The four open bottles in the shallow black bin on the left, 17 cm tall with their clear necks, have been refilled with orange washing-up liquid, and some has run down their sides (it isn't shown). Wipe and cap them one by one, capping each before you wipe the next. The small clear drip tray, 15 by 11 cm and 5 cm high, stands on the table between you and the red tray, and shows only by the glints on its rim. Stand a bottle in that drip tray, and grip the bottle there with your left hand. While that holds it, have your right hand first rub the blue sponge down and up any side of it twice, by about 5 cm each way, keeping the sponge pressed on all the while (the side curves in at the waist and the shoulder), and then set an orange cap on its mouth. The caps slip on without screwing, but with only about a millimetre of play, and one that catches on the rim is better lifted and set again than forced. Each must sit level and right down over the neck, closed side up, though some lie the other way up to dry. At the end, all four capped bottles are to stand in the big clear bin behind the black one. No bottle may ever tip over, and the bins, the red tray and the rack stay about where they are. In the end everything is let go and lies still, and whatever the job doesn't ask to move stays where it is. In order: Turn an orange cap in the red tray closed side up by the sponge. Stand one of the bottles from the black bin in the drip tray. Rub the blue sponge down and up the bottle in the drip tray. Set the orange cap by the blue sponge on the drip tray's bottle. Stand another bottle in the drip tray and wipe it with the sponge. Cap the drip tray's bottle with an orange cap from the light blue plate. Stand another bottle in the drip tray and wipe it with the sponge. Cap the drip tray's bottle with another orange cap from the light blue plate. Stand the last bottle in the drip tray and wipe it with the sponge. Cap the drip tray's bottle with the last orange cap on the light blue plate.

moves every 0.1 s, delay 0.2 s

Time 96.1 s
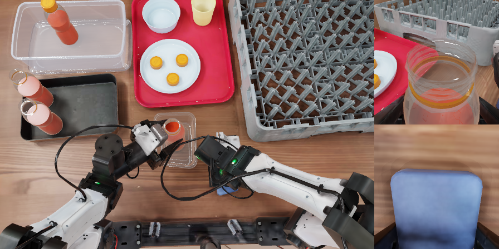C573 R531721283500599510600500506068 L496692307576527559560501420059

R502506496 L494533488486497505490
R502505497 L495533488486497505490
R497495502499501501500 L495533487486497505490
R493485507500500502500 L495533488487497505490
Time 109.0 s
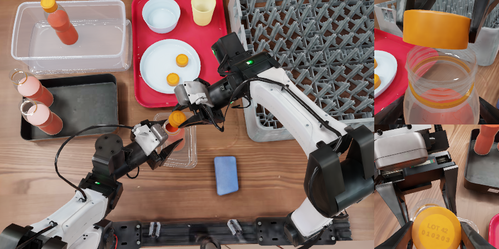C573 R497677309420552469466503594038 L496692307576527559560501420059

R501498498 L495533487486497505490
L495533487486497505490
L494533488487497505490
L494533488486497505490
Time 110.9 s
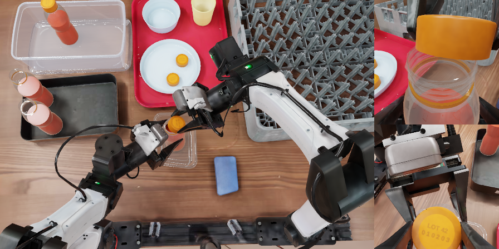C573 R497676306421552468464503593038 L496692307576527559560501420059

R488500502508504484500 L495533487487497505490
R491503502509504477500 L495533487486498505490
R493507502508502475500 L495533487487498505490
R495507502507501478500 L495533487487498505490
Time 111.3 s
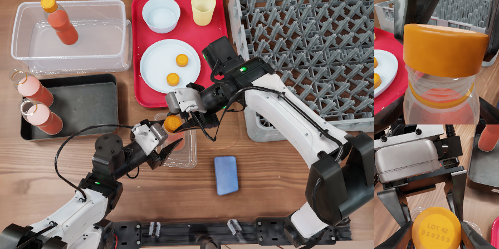C573 R494677306426561472465500594038 L495692307576527559561501421059

R495507504506500481500 L495533487487498505490
R497509505504500486500 L495533487487498505490
R498511505503500490500 L496533486487498505490
R501517505500501491500 L496533486487498505490
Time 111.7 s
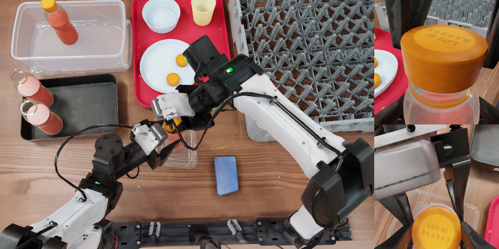C573 R494678306442579480466499594038 L495692307576527559561501421059

R504523505499501490500 L495533487487498505490
R503521505498501492500 L494533487487498505490
R503517505498501493500 L495533487487498505490
R503515504498501494500 L496533486487498505490
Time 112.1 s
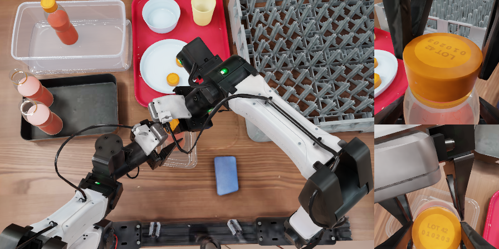C573 R494680306447583482466499594038 L496692307576527559561501421059

R502515504498501494500 L496533486487498505490
R502515504498501494500 L495533487487498505490
R502515504498501494500 L495533487487498505490
R502514504498500494500 L495533487487498505490
R502514504498500495500 L495533487487498505490
R502514504499500495500 L495533487487498505490
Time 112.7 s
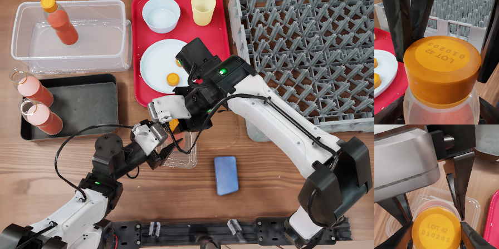C573 R494680306447583482467499594038 L496692307576527559561501421059

R502514504499500495500 L496533486487498505490
R503514503499500495500 L496533486487498505490
R500501502498501500500 L495533487487498505490
R498488500498501504500 L495533487487498505490
R498489500498501503522 L495533487487498505490
R498490501499501503522 L495533487487498505490
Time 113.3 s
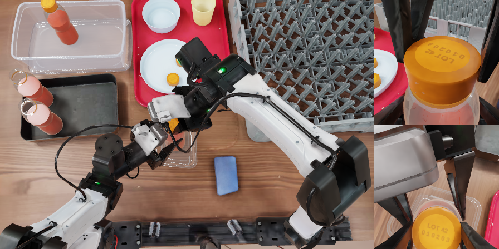C573 R494680306448583481467500594038 L496692307576527559561501421059

R497490502499500504512 L495533487487498505490
R497490503500500504500 L496533486487498505490
R496490502500500504500 L496533486487498505490
R496490502500500504500 L495533487487498505490
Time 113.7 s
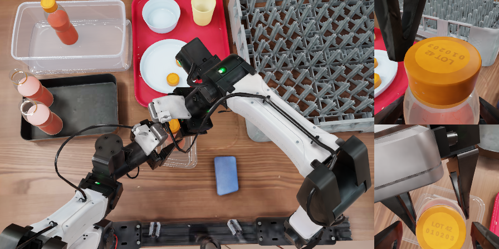C573 R494680305448583480467502595059 L496692307576527559561501421059

R507484507501500504500 L494533487487498505490
R517479512502499505500 L495533487487498505490
R529471516503499505500 L496533486487498505490
R536464519505498507500 L496533486487498505490
R534476509503509502520 L495533487487498505490
R530490500501520497520 L495533487487498505490
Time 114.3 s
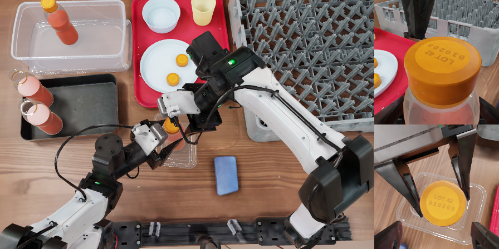C573 R502678307450584478469506595059 L496692307576527559561501421059

R525500483496529492510 L495533487487498505490
R521506479493535490500 L495533487487498505490
R520507478492538489500 L500496504497500501490
R520508478492540489500 L504459520508502497490
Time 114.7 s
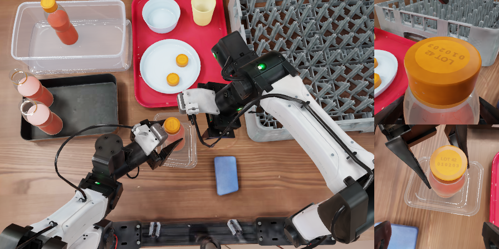C573 R510675306449585486482505598079 L496692307576527559561501421059

R522508481492542489500 L505452521506499497490
R523509482492544489500 L504445520506496496490
R523509482492544489500 L503420510509492495490
R524510481493544488500 L500402501510487494490
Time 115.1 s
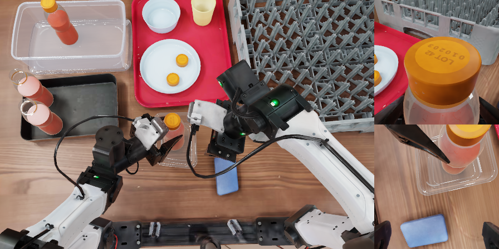C573 R517678296458591499525512596079 L495691309575532558561498421059

R525509482493544488500 L486402519511482494490
R526510482493545488500 L471412542511478494490
R523509486495545488500 L463435561509479496490
R521509488496545489500 L461453566508483497490
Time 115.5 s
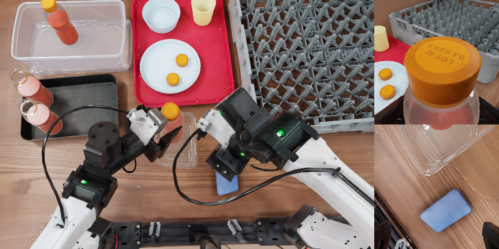C573 R523680289469595505557515581079 L495674309571532563567499426059

R517513493497545489500 L462460568508486498490
R514517497497545489500 L462459567508487498490
R510518500497541490500 L460456568509486497490
R508520502497537491500 L457455570508483497490
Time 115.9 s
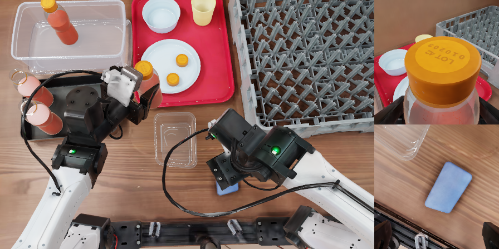C573 R528683283484598509586510551079 L481665330554530579583500444059

R507516502498528493500 L457456570508483497490
R506512502499520494500 L456456570508483497490
R504508502500512496500 L455457569507483497490
R504506502500506497500 L455457569507482498490
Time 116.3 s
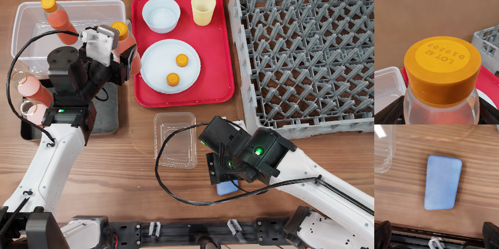C573 R530688283495600508599504517079 L466661352540530587591500458059

R503504502500503497500 L455456568507482498490
R503504502500501497500 L455456567507482498490
R503503502501501497500 L456465563509483498490
R503503503 L459475559510483498490
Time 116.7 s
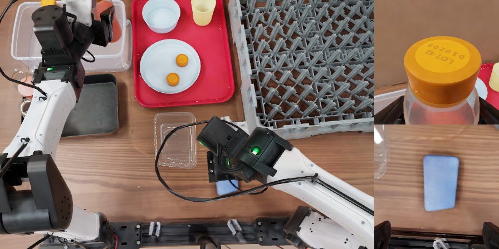C573 R530689282497600508600503507079 L452658374525530592597500474059

R503503503 L474509537506489498490
R503503502 L489538518503495498490
R503503502 L498550505502498498490
R503503502 L502559501500500497490
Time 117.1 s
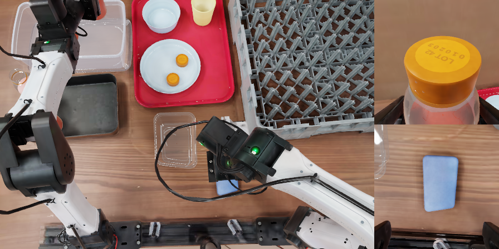C573 R531689283497600508600502507079 L439661394510526596599501489059

R503503502 L502552501
R502503502 L502540502
R502503502 L501520503502501498490
R501502501 L501507503503501498490
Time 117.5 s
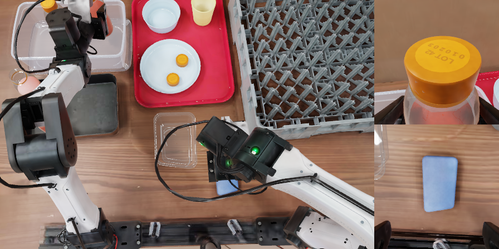C573 R531690283498600509600502506079 L440684394510528595599501489059

R501502501 L501506501501500498490
R501502501 L502511499498500498490
R501502501 L503544491489499498490
R501502501 L505577482480498497490
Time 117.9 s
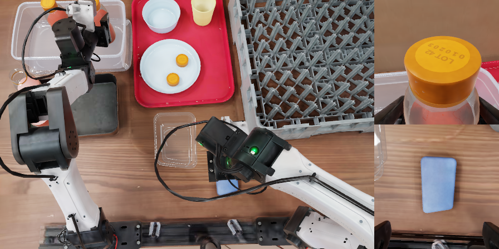C573 R531690283499600509600501506079 L439691393510529595599500489059

R501502501 L505576483480498497490
L505573483481498497490
L505572484481499497490
L505572484481499497490
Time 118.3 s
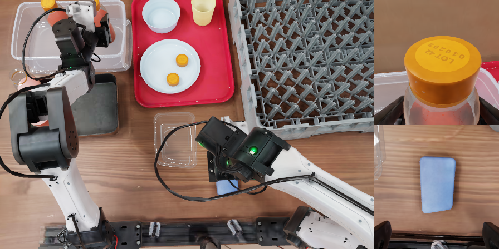C573 R531690283499600509600500506079 L439691393510528595599500489059

L505572484481499497490
L505572484481499497490
L505572484481499497490
L505572484481499497490
R500504500 L502521495493500499490
R500509501 L499469506505501501490
R500514500 L499471506505501500516
R500517500 L499475505504500500516
R501518499 L499475505505500500511
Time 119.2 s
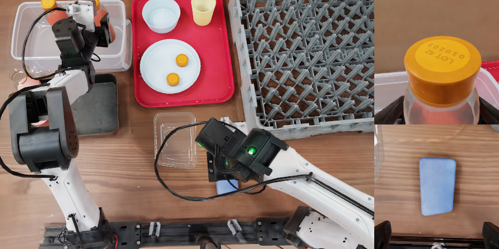C573 R531692283499600509600500506079 L439691393510529595599501489061

R501518499 L499474505505500500500
R501518499 L500472504504500500500
R501518499 L500469502503500500500
R501516499 L499458501504500500500
